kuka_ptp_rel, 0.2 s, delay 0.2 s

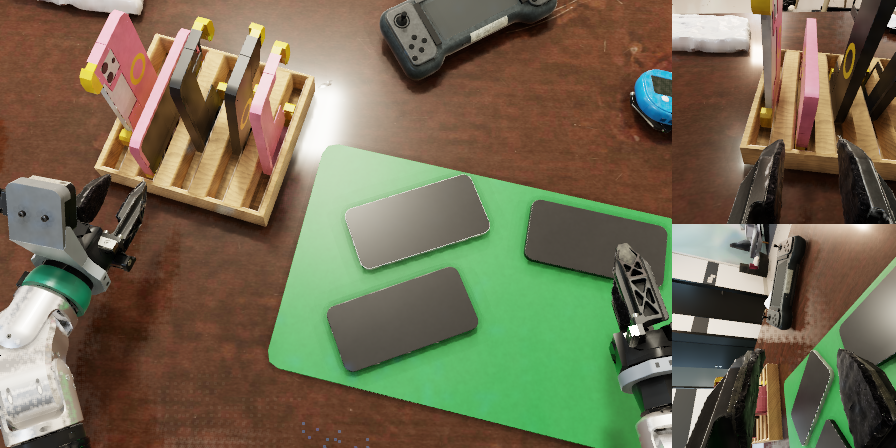R joints -8 -15 -24 -6 95 42 -10, 328 -198 109, 93 30 -20, -12 -26 -96, 45. L joints -7 18 37 -6 -8 25 -38, 316 287 78, 96 -9 -26, -9 -100 2, 35. Camera 120 25 705, 31 7 -95, 22 -98 0

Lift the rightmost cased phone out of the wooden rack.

R: GRIP(45.5)
L: PTP_REL {A1 -4.24, A2 0.98, A3 -1.12, A4 6.26, A5 1.43, A6 -2.32, A7 0.78}
L: GRIP(36.2)
